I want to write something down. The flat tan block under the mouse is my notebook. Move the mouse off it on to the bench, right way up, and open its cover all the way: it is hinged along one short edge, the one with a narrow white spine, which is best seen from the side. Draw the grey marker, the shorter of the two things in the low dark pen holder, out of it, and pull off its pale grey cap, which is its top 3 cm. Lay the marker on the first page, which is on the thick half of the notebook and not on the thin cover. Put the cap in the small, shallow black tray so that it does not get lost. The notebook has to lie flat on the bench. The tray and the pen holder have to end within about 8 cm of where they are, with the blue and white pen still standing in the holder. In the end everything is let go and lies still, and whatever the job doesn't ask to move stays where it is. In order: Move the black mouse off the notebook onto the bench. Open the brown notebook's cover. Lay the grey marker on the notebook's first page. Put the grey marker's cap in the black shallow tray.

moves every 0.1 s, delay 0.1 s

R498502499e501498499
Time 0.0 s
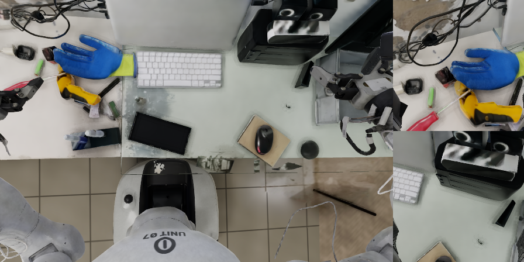C582 R581600286480556581597498525121e626606177 L413628286527527593596503471120e422657171

R492506498498498500500e502490497
R483514495495495499500e504479494
R477522492493494499500e505469492
R472530488491493499500e504460490
R470541483487494500500e502451491
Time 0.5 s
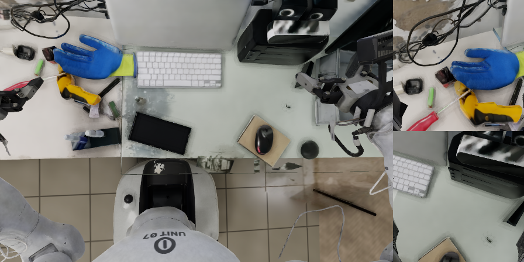C582 R574606284474560576595500532121e627596174 L413628286527527593596503471120e422657171

R471549477484496500500e498445495
R477554473482499500500e493441498
R483557469481502501500e487437503
R491561466480506500500e480437509
R501560464480509498500e474439514
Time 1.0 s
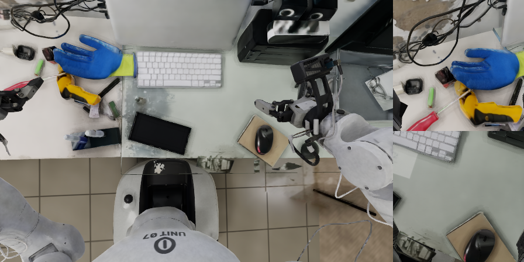C582 R560630272470577556594513532121e623569173 L413628286527527593596503471120e422657171

R510557463481512497500e469444520
R519552463483515495500e465450523
R525545465485516492500e463457525
R530538468487516490500e463465526
R531530471490514490500e465472524
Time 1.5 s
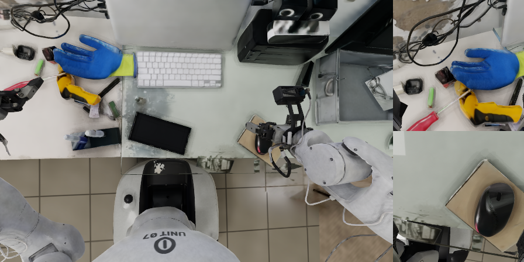C582 R567654255486592537599513504121e608544182 L413628286527527593596503471120e422657171

R529522475493512491500e470479519
R523514481495509492500e477486515
R514508489497505495500e486493510
R506504495499502498500e494497505
R502502498
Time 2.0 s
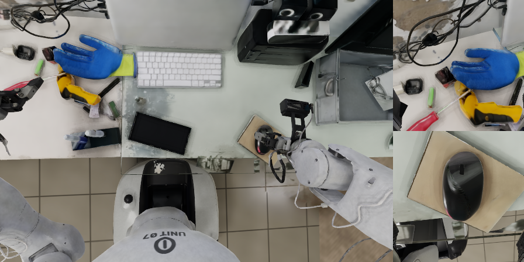C582 R578662247503595530599501487121e596535190 L413628286527527593596503471120e422657171

hold
hold
hold
R499513497499500500466
R499523496500499500466
R498520495499499500476
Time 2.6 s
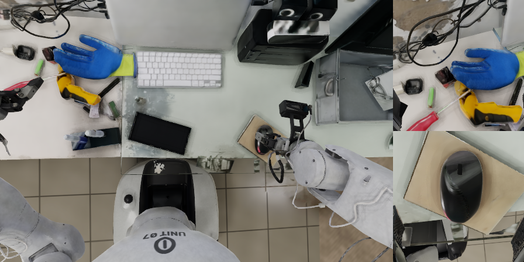C582 R578665246503595530599500487102e596536192 L413628286527527593596503471120e422657171

R499516495499500500494
R499515498
R499515497
R499512497
R499509498
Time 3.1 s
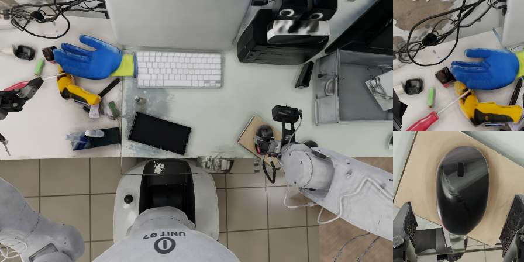C582 R577673244503596529599500487087e599542199 L413628286527527593596503471120e422657171

R499508499
R499507500
R500507500
R500507500500499500500
R500505500
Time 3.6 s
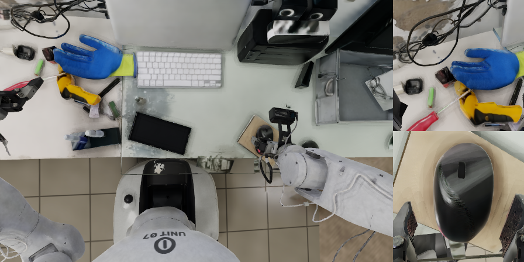C582 R577677243503596529599500488087e600544201 L413628286527527593596503471120e422657171

R499502500
hold
hold
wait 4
R500500500500500500460
R500500500500500500460
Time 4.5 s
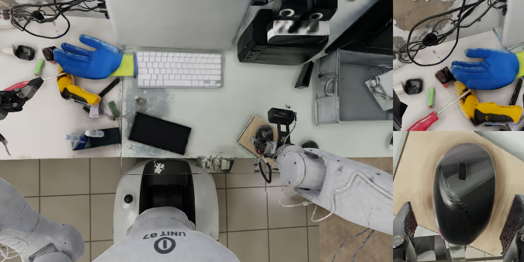C582 R577678243503596529599500488081e600545202 L413628286527527593596503471120e422657171

R500500500500500500460
R500500500500500500460
R500500500500500500460
R500500500500500500460
R500500500500500500460
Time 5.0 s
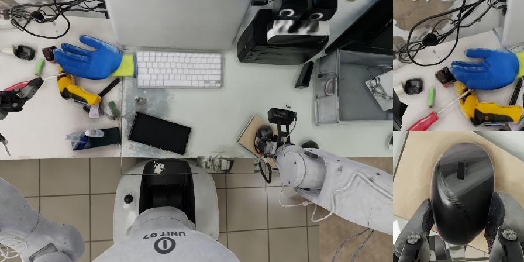C582 R577678243503596529599500488053e600545202 L413628286527527593596503471120e422657171

R500495502
R500491503
R500485515
R500482525
R501487537
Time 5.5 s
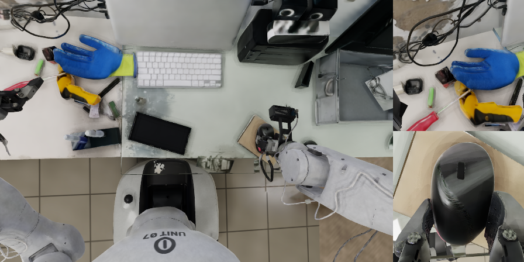C582 R577674246503596528599500488053e599544202 L413628286527527593596503471120e422657171

R501495539
R500500536
R499501536
R499501537
R500501537
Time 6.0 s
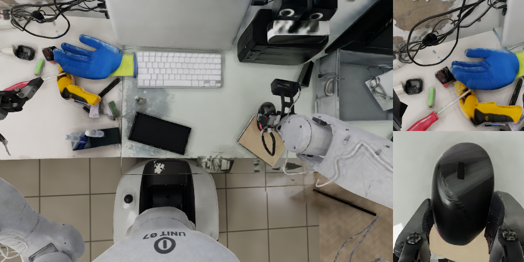C582 R577672264503596529599500488053e596545208 L413628286527527593596503471120e422657171

R500504534
R500505531
R500506525
R500505521
R499503512
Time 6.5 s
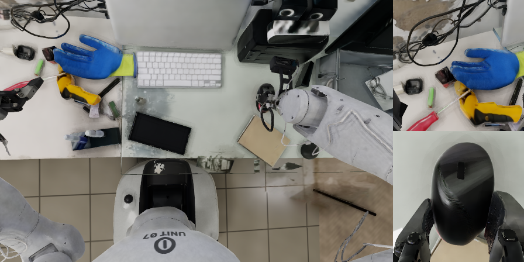C582 R577674279503596529599500488053e592550216 L413628286527527593596503471120e422657171

R499506506
R499509504
R499510504
R499508503
R499507503
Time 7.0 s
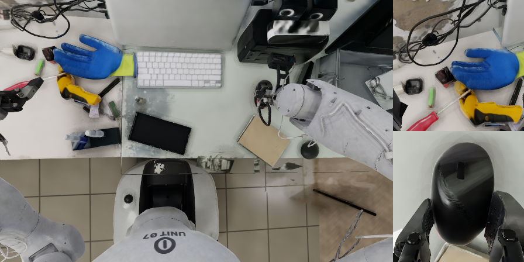C582 R577678282503596529599500488053e591553219 L413628286527527593596503471120e422657171

R500506503
R499506503
R499506503
R499503502
hold
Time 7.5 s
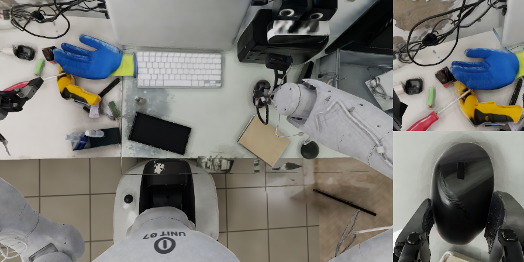C582 R577681283503596529599500488053e591556221 L413628286527527593596503471120e422657171

hold
hold
R499500501500500500519
R500500501500500500519
R500500500500500500516
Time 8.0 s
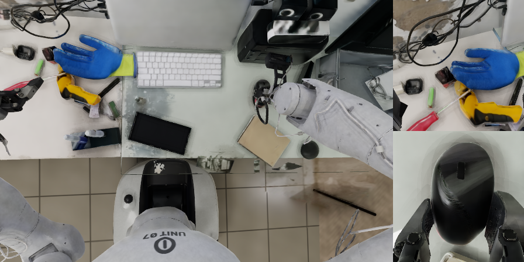C582 R577681284503596529599500488060e590556222 L413628286527527593596503471120e422657171

hold
hold
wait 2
R500492498
R499483496
R501470488501501502500
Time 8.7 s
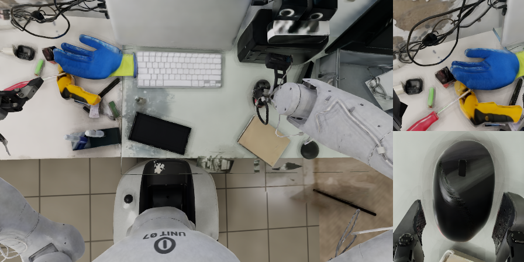C582 R577679283503596529599500488070e591554220 L413628286527527593596503471120e422657171

R502463479501502504500
R505473471502504509500
R506486468503505513500
R506495471502505511500
R506495472502505511500
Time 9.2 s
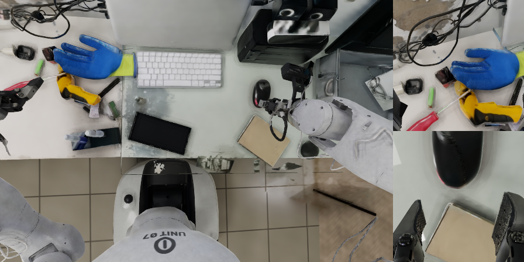C582 R578668270492595531598514483070e600547204 L413628286527527593596503471120e422657171

R506495469503505513500
R507497473502505511500
R506496473502505511500
R506495469503505513500
R506497472502505510500
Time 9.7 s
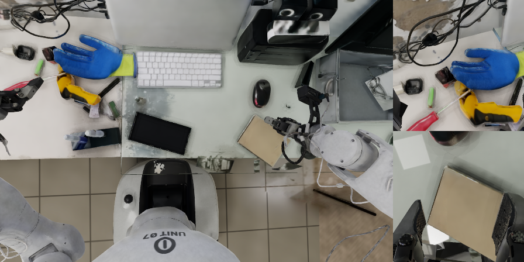C582 R580667256475590535591535477070e609547188 L413628286527527593596503471120e422657171

R510498473502505510500
R513499470502505513500
R514501473501505510500
R514503480502506511500
R515503483503507515500
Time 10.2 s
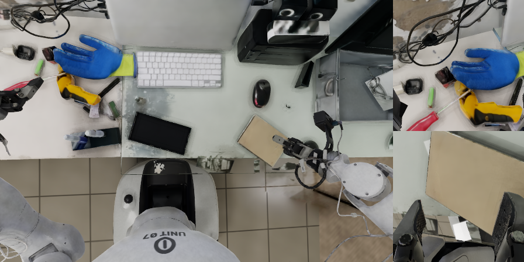C582 R584666242460582541580553471070e612547176 L413628286527527593596503471120e422657171

R519506484502508516500
R519507488502508516500
R517507492502507515500
R515507494501505513500
R511505496501504510500
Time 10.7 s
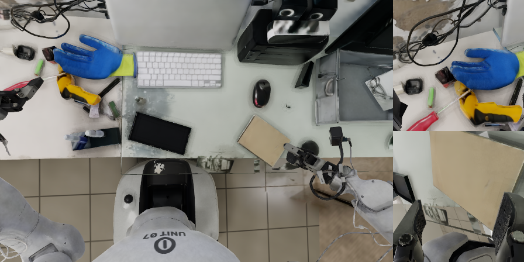C582 R591668236444566550558574466070e618554172 L413628286527527593596503471120e422657171

R507503498501503505500
R505503498501502505500
R506502499501502506500
R508504498501503506500
R507503498501503506500e507515489
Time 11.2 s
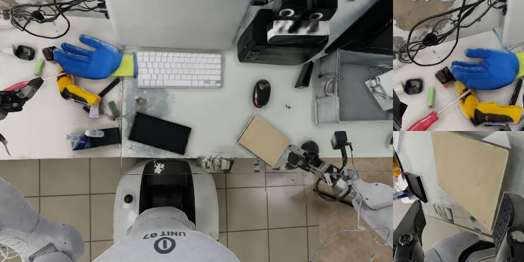C582 R595669235439558554547581465070e621561171 L413628286527527593596503471120e422657171

R506504498501502506500e507516488
R505501501502502504500
R503500501
hold
hold
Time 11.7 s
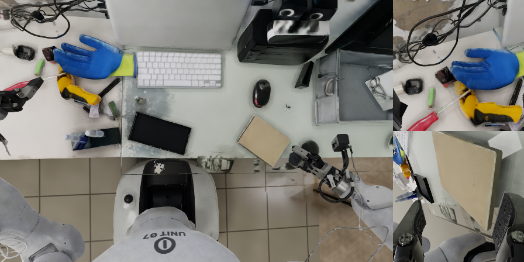C582 R597670235437553556540585465070e623565169 L413628286527527593596503471120e422657171

hold
R500503500500500501466
R500506500500500501466
R500507500500501500477
R500506499500501500494
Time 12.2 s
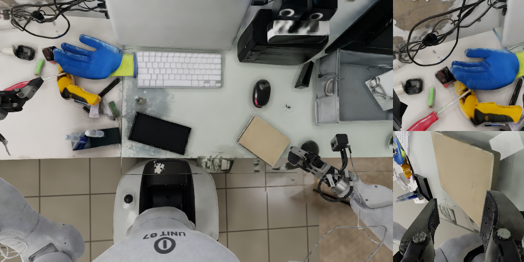C582 R597672235437552557539585465040e624567168 L413628286527527593596503471120e422657171

R499506499
R499507499e503508493
R499507499e503509493
R499506501
R500507502
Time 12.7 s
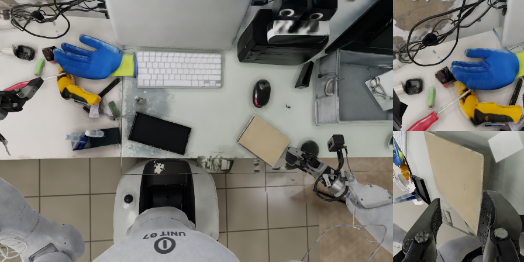C582 R596675235437552557539585465037e624570167 L413628286527527593596503471120e422657171

R500507501
R500506501
R500506500
R500506500
R500507500
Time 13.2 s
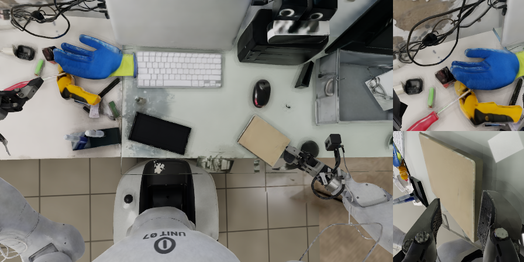C582 R596677235437552557539585465037e625573167 L413628286527527593596503471120e422657171

R500507499
R500507499e501507496
R500500500500500500500
R500500500
hold
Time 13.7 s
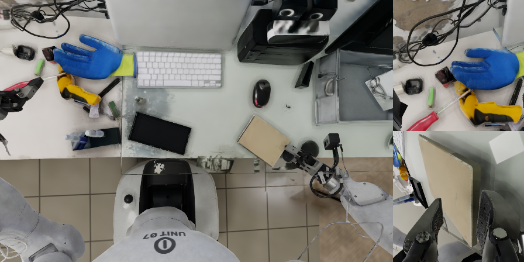C582 R596678236436551558538586466034e626575166 L413628286527527593596503471120e422657171

hold
R498499501
R495497503
R494497504
R494497505
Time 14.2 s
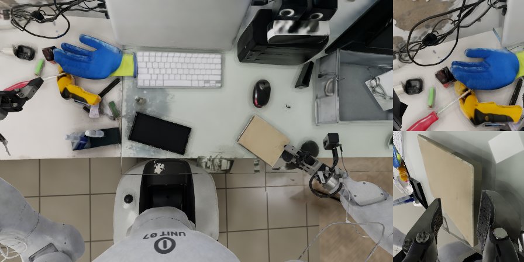C582 R595678237437552557538585465035e626574166 L413628286527527593596503471120e422657171

R494496505
R494494504
R495494504
R496494505
R495494506
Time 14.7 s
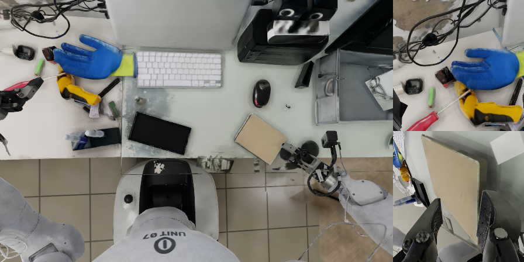C582 R592676238437552557538585465036e625573166 L413628286527527593596503471120e422657171

R494494506
R492493507
R491491507
R488483509499500497500
R487476511496500494500
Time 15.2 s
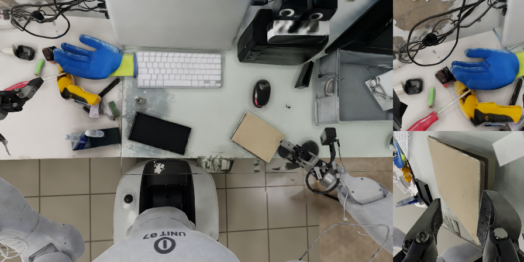C582 R589673240437553557539585464036e624571165 L413628286527527593596503471120e422657171

R483465514494499492500
R481459515492499490500
R487471510496499494500
R493487505
hold
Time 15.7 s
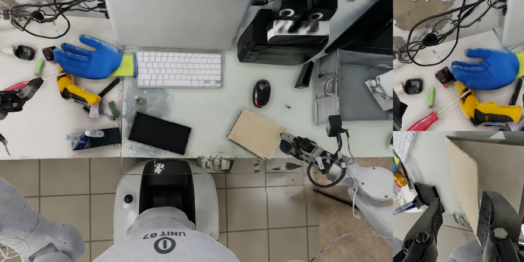C582 R583660246444566551549575456036e620559162 L413628286527527593596503471120e422657171

hold
R496493502504497504500
R492486504507495508500
R489480507510495511500
R486475509511494513500
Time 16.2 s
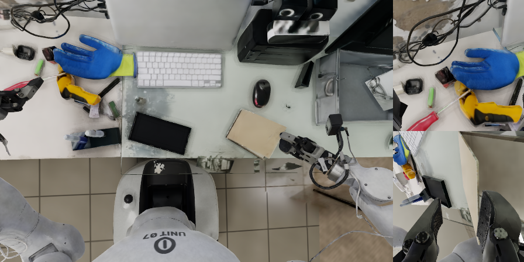C582 R580656246437558552545582464036e621561162 L413628286527527593596503471120e422657171

R480472513510493514500
R476469516510493514500
R470469520509494511500
R468472522507495508500
R474480517504497504500
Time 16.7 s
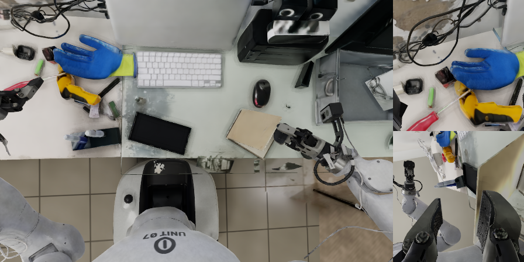C582 R568642254421534551528594482036e624568162 L413628286527527593596503471120e422657171

R484489510
R490494507
R492496505
R493496504
R493497504
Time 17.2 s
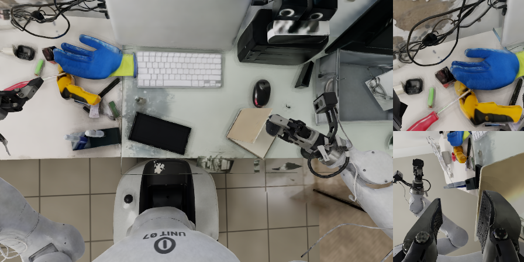C582 R561638258420531551526595484036e625572164 L413628286527527593596503471120e422657171

R493497504
R494497504
R495497503
R497498502
hold
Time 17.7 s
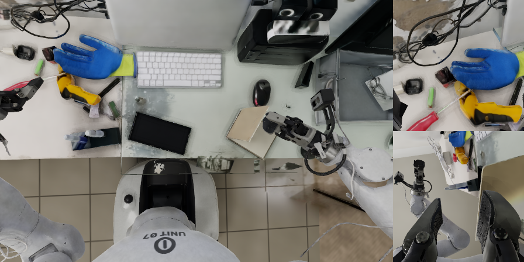C582 R559637260419531551526595484036e625573164 L413628286527527593596503471120e422657171

hold
hold
R499502501498499497500
R497504501497498494500
R495506501495497490500
R493508501492497487500
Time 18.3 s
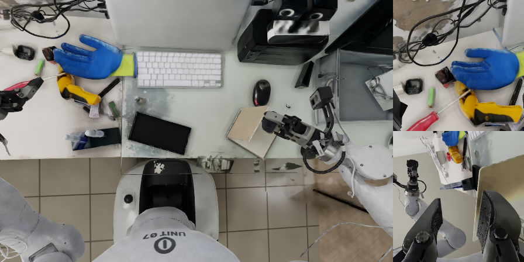C582 R558638260421538548533593481036e625574165 L413628286527527593596503471120e422657171

R493506502491498485500
R492505503492499485500
R492504503492499485500
R492505502492499485500
R491504502492499486500
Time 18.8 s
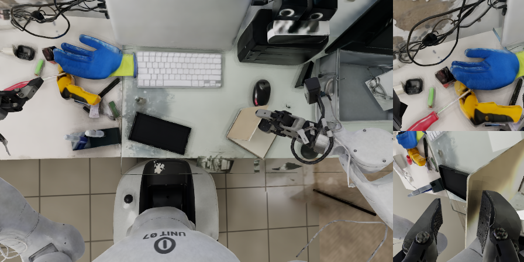C582 R556643261435566538557575467036e626579168 L413628286527527593596503471120e422657171

R490504502492499486500
R489503503492499487500
R486500505493499488500
R483499509496498491500
R495500506494501487500e499437532
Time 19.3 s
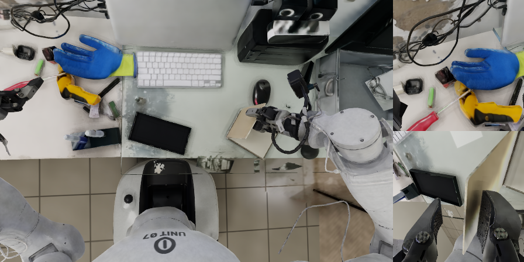C582 R551646261450583526572556460036e625604180 L413628286527527593596503471120e422657171

R497503507491502481500e491412543
R496505509488503476500e476385557
R500508512486504469500e459365568
R504513519486506463500e442357577
R512518527487509457500e424354579
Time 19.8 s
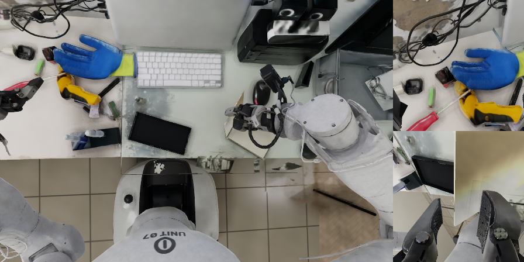C582 R535646260449585515576553463036e621592195 L413628286527527593596503471120e422657171

R526519533490512455500e419363566
R533521542493513455500e407380558
R527519545497512460500e401409548
R512510536500506474500e423451530
R492513519498501488500
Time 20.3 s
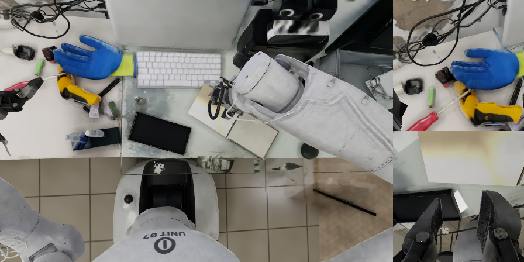C582 R532655270492600502587509451036e592558221 L413628286527527593596503471120e422657171

R484519512496501493500
R488515505497500495500e465498513
R488510506501497498500e473494506
R488506510504495500500
R489504508503496501500
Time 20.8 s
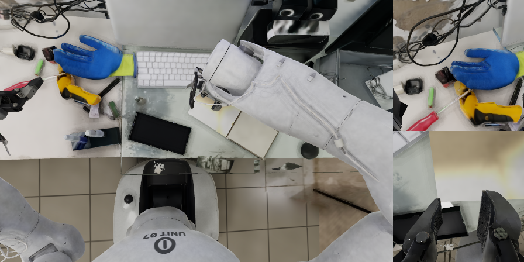C582 R526661275501600501588500453036e573554228 L413628286527527593596503471120e422657171

R486492507505493502500e485487495
R481479510509489503500e484477489
R489482508507493501500
R498493503
hold
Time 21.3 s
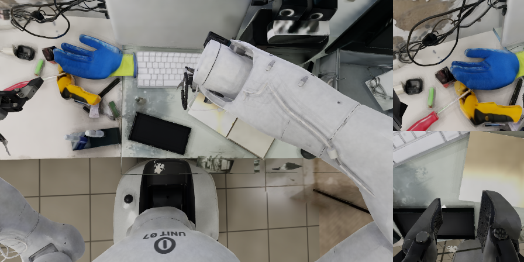C582 R520656279497599511593507464036e568549226 L413628286527527593596503471120e422657170

hold
R495501496503496502500 L502501497500501500460
R490501494506493503500 L504501493500502500460
R483501490509489504500e500490492 L507503485500504499460
R478501488512486505500e500489492 L510505479500506499460
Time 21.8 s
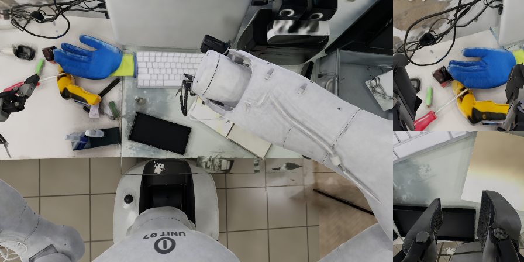C582 R517656278493598517595512471036e569548225 L414628284530526592595502469084e422657168

R479501486512486504500 L511508475500507499466
R479501485512486504500 L512508473500508499480
R478501486513486505500 L512508473500508498494
R477501485512486505500 L511507475500508498500e489492468
R477501485512486505500 L510507477500508499500e485490469
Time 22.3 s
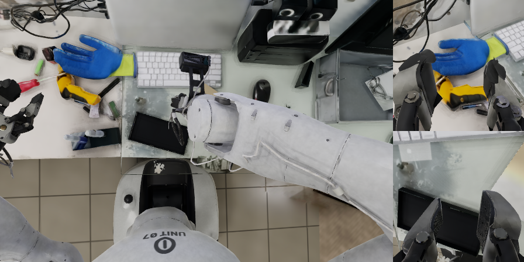C582 R506657273479591536597523499036e570545223 L421630272544524587589500455045e422656157

R477501486512485505500e507508505 L509508477500509500500
R478503485512485505500e507510507 L509507479500509499500
R477503484511486506500 L507507482500509499500
R477504483511486505500 L507506483500509499500e480487480
R478504485511486505500 L506505484500508499500e477485480
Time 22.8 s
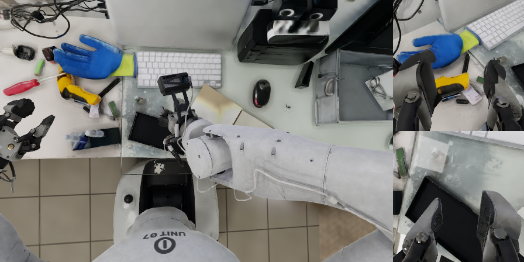C582 R494656267460578548591528530036e571548225 L426632262558521579581499441045e416651146

R479505484511486504500 L507507484499509499500
R479505485512487504500 L507506486499509498500
R478505484511486505500e493516512 L506505488500509498500
R479505483511486505500e494518513 L506504488500509499500e479486491
R479505485511486505500 L505504489500509499500e471480490
